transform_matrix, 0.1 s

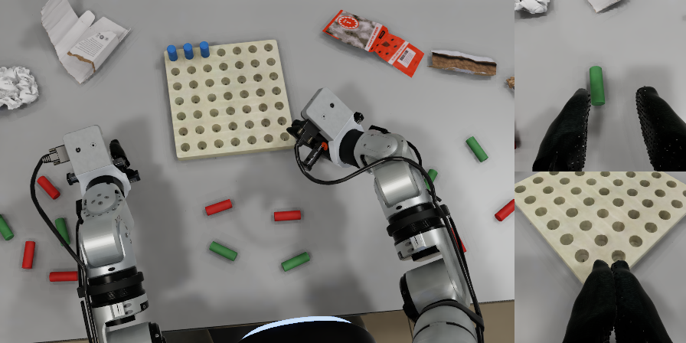R 393 -70 49, 56 63 -54, 74 -67 -1, 0. L 391 216 50, 81 14 -57, 20 -98 5, 31. Camera 7 31 963, 34 -4 -94, -11 -99 0
right matrix: 0.366 0.740 0.564 0.393 0.391 -0.672 0.628 -0.070 0.845 -0.009 -0.535 0.049; gripper: 0.000
left matrix: 0.550 0.202 0.811 0.391 0.152 -0.978 0.141 0.216 0.822 0.046 -0.568 0.050; gripper: 0.031

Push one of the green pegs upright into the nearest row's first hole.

right matrix: 0.360 0.737 0.571 0.396 0.388 -0.675 0.627 -0.073 0.848 -0.004 -0.530 0.053
left matrix: 0.595 0.272 0.756 0.393 0.171 -0.962 0.211 0.223 0.785 0.004 -0.619 0.048; gripper: 0.030
